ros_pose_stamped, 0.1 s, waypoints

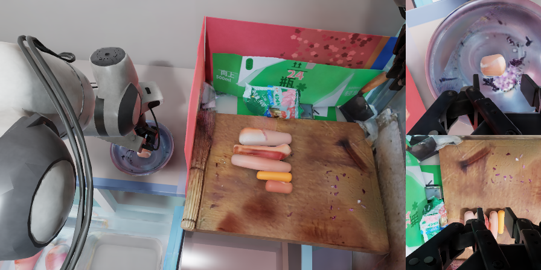R 603 -321 388, 0 0 -100, -100 -5 0, 30. L 541 253 87, 1 -1 -100, 22 97 -1, 54. Camera 112 0 882, 51 8 -85, 16 -99 0
right_pose: {position: {x: 0.6025, y: -0.3212, z: 0.3880}, orientation: {x: 0.723, y: -0.691, z: 0.000, w: 0.000}}
right_gripper: {position: 0.0297}
left_pose: {position: {x: 0.5414, y: 0.2533, z: 0.0874}, orientation: {x: 0.112, y: 0.994, z: -0.005, w: 0.007}}
left_gripper: {position: 0.0539}

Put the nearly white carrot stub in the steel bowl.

right_pose: {position: {x: 0.6018, y: -0.3205, z: 0.3875}, orientation: {x: 0.722, y: -0.692, z: 0.001, w: 0.003}}
right_gripper: {position: 0.0305}
left_pose: {position: {x: 0.5185, y: 0.2699, z: 0.1674}, orientation: {x: 0.108, y: 0.994, z: 0.001, w: -0.002}}
left_gripper: {position: 0.0542}
